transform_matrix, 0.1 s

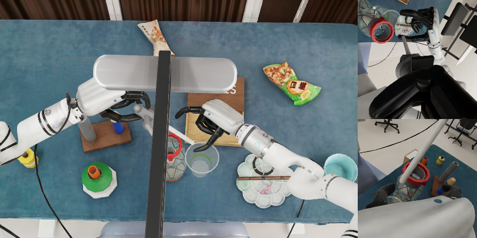R 417 -41 216, -32 82 -46, 81 49 31, 90, tips -2 78 138, -10 158 146, -18 70 92, -34 75 80, -51 77 69. L 398 61 389, -22 -78 -59, 39 -62 68, 24, tips -2 98 117, 17 122 145, 20 69 88, 37 74 78, 53 77 69. Camera 7 -18 1209, 42 0 -91, 0 -100 0
right matrix: -0.485 0.812 -0.325 0.417 0.277 0.495 0.824 -0.041 0.829 0.310 -0.465 0.216; gripper: 0.090; thumb: -0.002 0.078 0.138; index: -0.010 0.158 0.146; middle: -0.018 0.070 0.092; ring: -0.034 0.075 0.080; little: -0.051 0.077 0.069
left matrix: 0.895 0.391 -0.216 0.398 0.084 -0.623 -0.778 0.061 -0.438 0.678 -0.590 0.389; gripper: 0.024; thumb: -0.002 0.098 0.117; index: 0.017 0.122 0.145; middle: 0.020 0.069 0.088; ring: 0.037 0.074 0.078; little: 0.053 0.077 0.069

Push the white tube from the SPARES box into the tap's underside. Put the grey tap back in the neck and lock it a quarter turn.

right matrix: -0.461 0.776 -0.430 0.421 0.274 0.585 0.763 -0.040 0.844 0.234 -0.482 0.193; gripper: 0.103; thumb: -0.002 0.076 0.139; index: -0.010 0.161 0.145
left matrix: 0.916 0.320 -0.241 0.395 0.086 -0.746 -0.660 0.039 -0.391 0.584 -0.711 0.410; gripper: 0.008; thumb: -0.002 0.098 0.118
